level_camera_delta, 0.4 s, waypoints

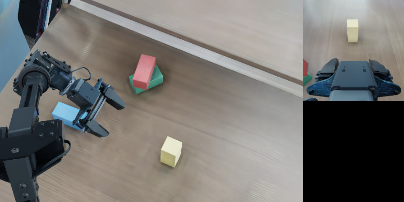R -79 777 373, 71 62 -33, -43 1 -90, 53. Camera 851, 0 89 46, 100 0 0

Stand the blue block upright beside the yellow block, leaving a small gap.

R417507529510498524501
